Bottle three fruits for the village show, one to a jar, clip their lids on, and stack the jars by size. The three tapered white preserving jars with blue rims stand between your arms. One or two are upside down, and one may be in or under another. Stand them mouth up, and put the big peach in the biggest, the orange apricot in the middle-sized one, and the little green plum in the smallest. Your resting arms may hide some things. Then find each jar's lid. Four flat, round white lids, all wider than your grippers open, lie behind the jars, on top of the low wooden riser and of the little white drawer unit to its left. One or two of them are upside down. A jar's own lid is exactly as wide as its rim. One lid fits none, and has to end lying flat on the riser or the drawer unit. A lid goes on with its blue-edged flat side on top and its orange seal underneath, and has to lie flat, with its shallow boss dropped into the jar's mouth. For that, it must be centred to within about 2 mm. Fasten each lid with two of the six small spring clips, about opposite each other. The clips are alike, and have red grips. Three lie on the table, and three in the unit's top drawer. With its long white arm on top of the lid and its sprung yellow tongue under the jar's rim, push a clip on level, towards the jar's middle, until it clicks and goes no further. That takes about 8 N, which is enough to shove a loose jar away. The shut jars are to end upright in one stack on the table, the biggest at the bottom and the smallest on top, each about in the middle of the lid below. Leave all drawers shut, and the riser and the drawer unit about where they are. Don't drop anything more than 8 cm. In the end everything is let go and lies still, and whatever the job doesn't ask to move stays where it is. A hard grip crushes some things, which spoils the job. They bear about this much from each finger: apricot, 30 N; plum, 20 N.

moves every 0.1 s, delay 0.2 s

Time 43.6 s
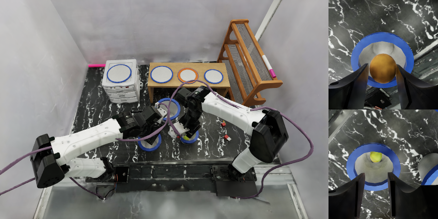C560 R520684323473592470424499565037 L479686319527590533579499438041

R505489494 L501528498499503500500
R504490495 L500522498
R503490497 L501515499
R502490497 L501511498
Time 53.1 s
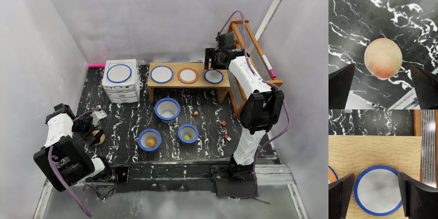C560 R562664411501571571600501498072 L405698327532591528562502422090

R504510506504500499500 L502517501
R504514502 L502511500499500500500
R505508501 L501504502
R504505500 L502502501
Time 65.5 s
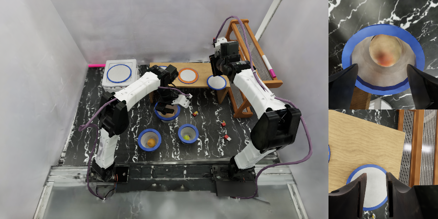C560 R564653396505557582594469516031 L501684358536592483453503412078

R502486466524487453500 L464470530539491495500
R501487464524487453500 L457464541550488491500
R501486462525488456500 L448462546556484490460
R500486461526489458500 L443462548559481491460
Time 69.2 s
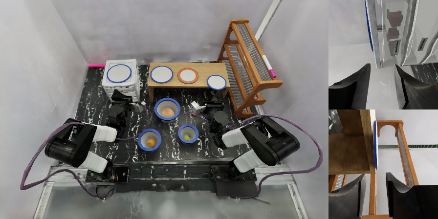C560 R562670370502499600500400499031 L433674377497511599501599489035

hold
hold
hold
hold
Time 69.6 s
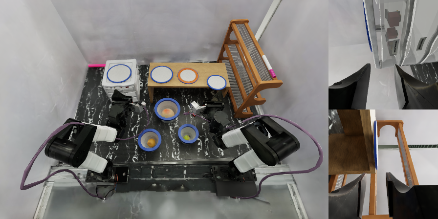C560 R562670370502499600500400499031 L433675377497512599501599488035

R500501502 L500499502
R499500504 L500499504501500499500
R499500510 L500501509
R498500515 L501503513
R499500521 L501505516
R499496524 L500503517
R499493522 L498499515503501499500
R498493518 L499496513503501499500
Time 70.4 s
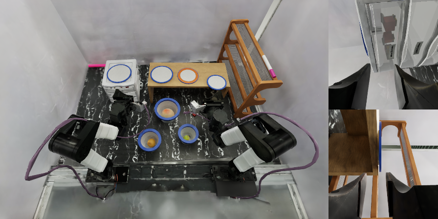C560 R563672373503501600499400501031 L434677380497514599500599486035

R497493513 L500495508503501499500
R497495510 L501495506503501499500
R498496508 L501496504503501499500
R499495507 L500497504
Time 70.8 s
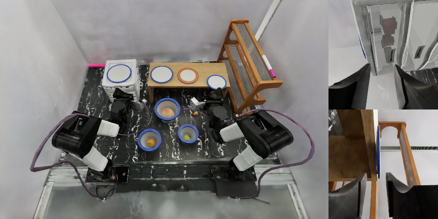C560 R563671376502501600499400501031 L433678382496514599501599486035

R499495507501500501469 L500497504
R499495507501500501469 L500497504
R499495506501500501480 L500497503
R499498503 L500496502
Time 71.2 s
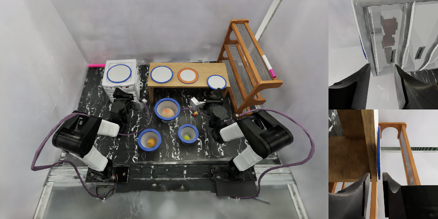C560 R563671377502501600499400501012 L433678383496513599501599487035

R499498502 L501497501
R499497501
R500497501
R500497500
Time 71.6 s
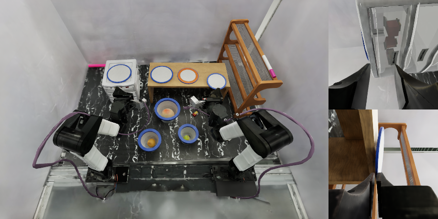C560 R562671378502501600499400501004 L433677383497511599502599489035

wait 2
R500497499500501500496
R500496499498501499496
R500490497496500498496
R499482495495500498496
R493482480495498498496
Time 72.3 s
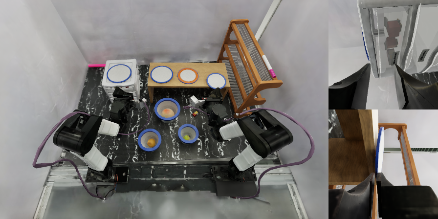C560 R562670378502502600499400502004 L433676384497511599502599489035

R487488467495496498496
R482504449491495496496
R480520437487495494496
R484528432486496493496
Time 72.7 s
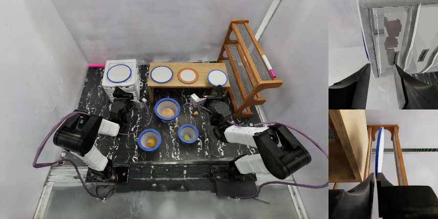C560 R560660373499500600500400500004 L433676384497511599502599489035

R488529432487498492496
R491531434488499493496
R493532436489501493496
R492537439490500493496
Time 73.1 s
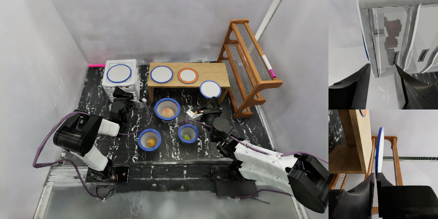C560 R549660353485505599501400505004 L433676384497511599502599489035

R493541441492500493496
R493547443492498494496
R494548444493497495496
R492542446494496495496
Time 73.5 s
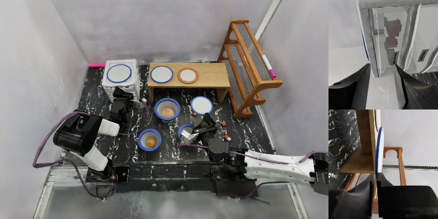C560 R538664334472511595502401512004 L433676384497511599502599489035

R490533447496496495496
R490517458500498496496
R494508470503499497496
R507501487506502498496
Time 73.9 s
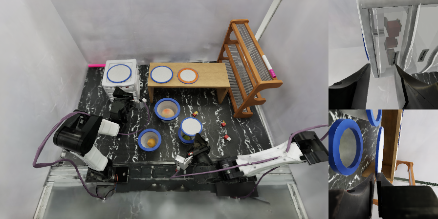C560 R528678314459524588494403524004 L433677384497511599502599489035

R513494499508503499496
R514490504509504499496
R511489505510503498496
R509489504510502498496
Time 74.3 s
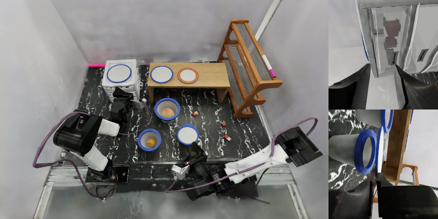C560 R525682308458528586493404528004 L433677383497511599502599489035

R508489504510502497496
R507490504509501497496
R506491503508501498496
R504493502506501499496
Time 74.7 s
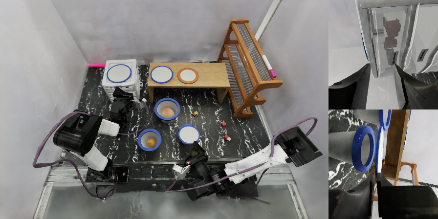C560 R527681308459526587493404525004 L433677383497511599502599489035

R503496501504500499496
R501498501
hold
hold
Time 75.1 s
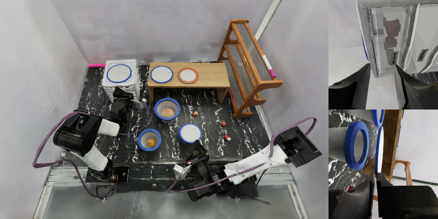C560 R528679309460521589491402519004 L433677383497511599502599489035

hold
R500502500
R500502500
R500502500
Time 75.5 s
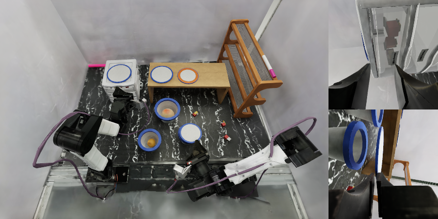C560 R528678309460521589491402519004 L433677383497511599502599489035

R501502500
R501503501
R501503501
R501503501
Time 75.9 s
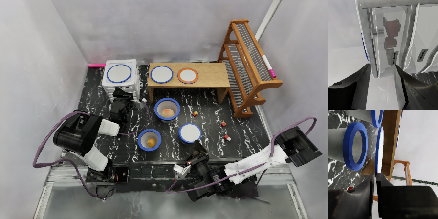C560 R528678309460521589492402519004 L433677383497511599502599489035

hold
hold
hold
R498502500 L500500500500500500485
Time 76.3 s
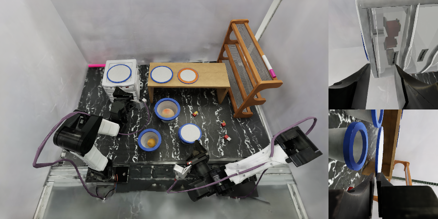C560 R528678309459520589492402519004 L433677383497511599502599489035

R496502500500499500496 L500500501500500500485
R494504502499499501496 L500501502500500500490
R492506504499499502496 L500501503
R494507507498500503496 L500501503
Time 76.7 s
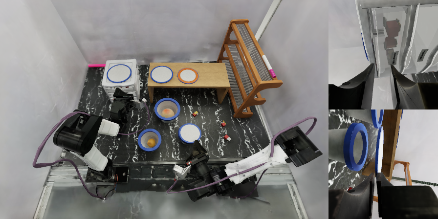C560 R527679309459520589491402518004 L433677383497511599502599489021

R495508507498500503496 L499498503
R496510505498500503496 L499497503
R495510503498499502496 L499497503
R495511501497499502496 L499497503501500499480
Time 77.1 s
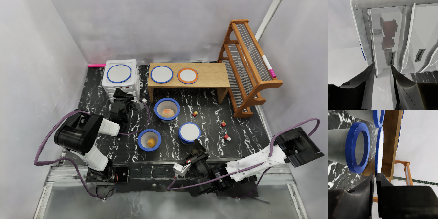C560 R528681311460519590492402517004 L433678384497512599501599488020

R495512500498499500496 L499497503501500499480
R495512499 L499500502500500499487
R496511499 L499502501499500499492
R497509499 L500502501499500499492
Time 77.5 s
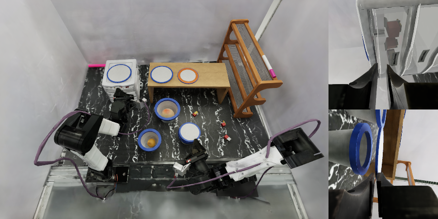C560 R528683312460518590493402517004 L434677384497510599501599490010

R497507500 L500502501499500499492
R496510499497499501520 L500502501
R495512499497499502520 L500502500
R497515499498499500518 L500503497
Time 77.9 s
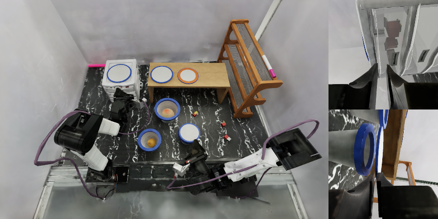C560 R528685312460518590493402517005 L433677384497511599501599490010

R498516500498499499500 L500503494
R501514499 L500505487
R503511497498500500500 L499507479498499499492
R505508495 L499513468494499499492
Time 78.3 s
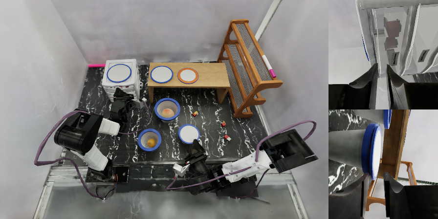C560 R528688312460519590491402517023 L433677384497511599501599489010

R508507494498501499500 L499518459489498500492
R506503492 L498520455486498500492
R504500491 L498522454484497501492
R505501491494504505500 L497524453484497501491
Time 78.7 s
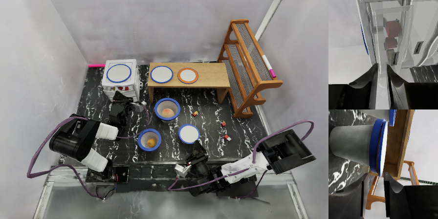C560 R530691311460520590490402518023 L433677378497513599501599487010

R507502492490507509500 L496525453484497502491
R506506491477515517526 L495526452484497502491
R505513489466520522526 L494527452484496503491
R505516489458525527519 L495523454486497502491
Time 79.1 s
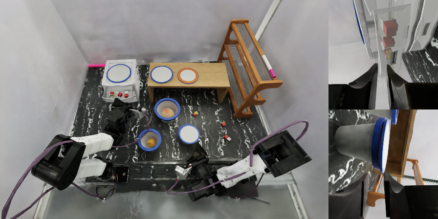C560 R530691309462523590496403523027 L434678367497522597501597478010

R506515490454529531500 L496520456487497502491
R505512490454531534500 L499515463491499500491
R502510488455531535500 L502510470494500499491
R501510486457530535500 L501510481496500500491
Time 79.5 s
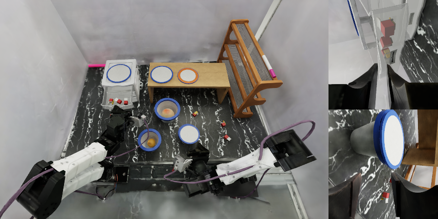C560 R531693307472544585531420551049 L434678355497530595501595470011

R499509485458530535500 L501508488
R498506487461527534500 L500507494499500500525
R496503490464525533500 L500505495499500499525
R492500498472520528510 L500504495499500500522
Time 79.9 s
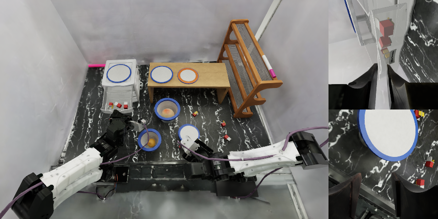C560 R532694307477564573571460558049 L435679350497533594502594467011

R488501503479515523510 L501502496
R485504508486507514508 L501500496
R483505512491501507500 L500499497
R483504512494498504500 L497498490499499502500
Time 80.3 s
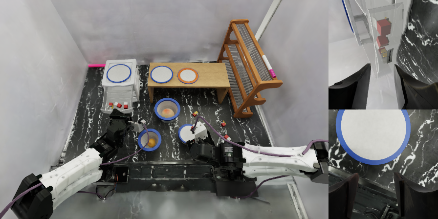C560 R533693310474572564590494543059 L435680349498534594503594466034

R482502512496496502500 L495499484497498504500
R483500510497496503500 L496491482496499504500
R484498511497497503500 L495482483496498504500
R484495509498497504500 L495474491494492493500
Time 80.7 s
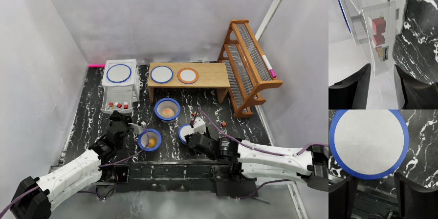C560 R531695315475575562592497540059 L435680347499537593501593463034

R485495508498498504500 L496475496492487484500
R485493505499498505500 L498483502486481473500
R485491504499498505500 L500493506482478466500
R486491502499498505500 L500499508479476462500
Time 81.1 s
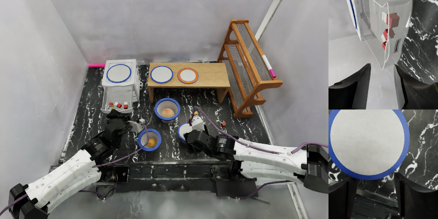C560 R531697317476576560592496540059 L436671345498541591513591460034

R486491502499498505500 L502500509479475460500
R486491502499498505500 L503500509481474461500
R486491502499498505500 L504501509482472462500
R488492502499499505500 L505508508483471464500
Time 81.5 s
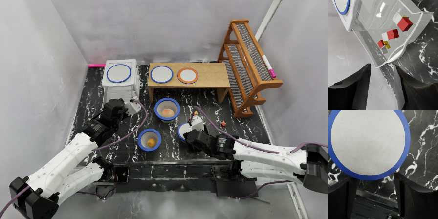C560 R531697317476576560591497541059 L434667349493558581553571454034

R491494501500499504500 L505513506483469465500
R496497500 L505515506483468466500
L506513507483468466500
L504509511486470469500
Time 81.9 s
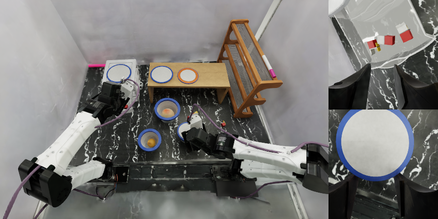C560 R528695318473575560591500541059 L434669354492574567585541466034

L501508513487472472500
L500507510490478479500
L499504508493484485500
L502501504496492491500
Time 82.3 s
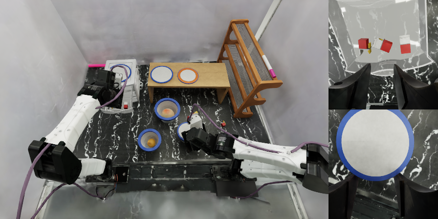C560 R528695318472575560591501542059 L433673359495585553599511492034

L503499501498497495500
L503497501
L501498500
L501498501
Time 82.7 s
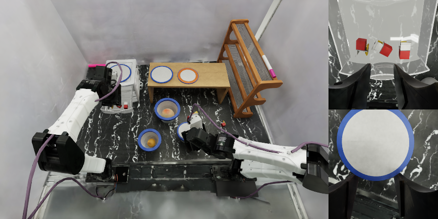C560 R527695318472575560591501542059 L433674360498588548600500503034

L500498501
L500498502
L499498502
hold
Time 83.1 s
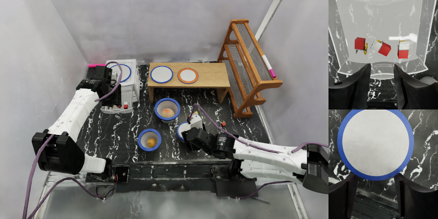C560 R527694318472575560591501542059 L434674360499588547600499504034

hold
hold
hold
hold
R504501497499501499500 L499501498497493498500
